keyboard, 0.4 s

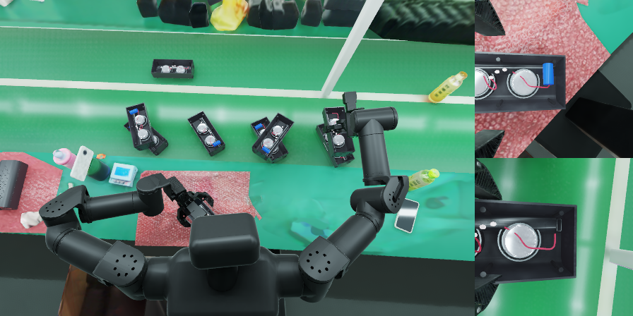R 427 1086 529, -1 94 34, 100 -2 7, 92. L -166 1136 151, 27 92 -27, -72 0 -69, 108. Camera 1244, -2 94 34, 100 2 0

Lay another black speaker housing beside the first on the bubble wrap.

R> a7 s7 x40 L> w8 q3
